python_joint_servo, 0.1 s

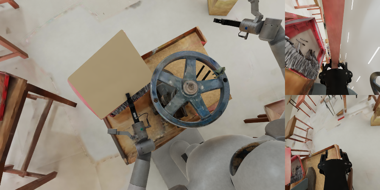R joints 24 63 -11 -87 109 46 -29, 571 -434 185, 76 13 -64, -20 -89 -42, 50. L joints 11 45 33 -121 -119 -34 -10, 448 182 166, 98 -16 7, -8 -5 100, 23. Camera 273 201 1014, 17 -10 -98, -48 -88 0
right.servo_j([0.421, 1.104, -0.195, -1.516, 1.907, 0.810, -0.512])
right.gripper.move(0.050)
left.servo_j([0.199, 0.783, 0.576, -2.104, -2.076, -0.590, -0.168])
left.gripper.move(0.023)

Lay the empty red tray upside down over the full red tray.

right.servo_j([0.420, 1.105, -0.194, -1.518, 1.910, 0.807, -0.513])
left.servo_j([0.214, 0.679, 0.631, -2.112, -2.044, -0.675, -0.126])
left.gripper.move(0.000)
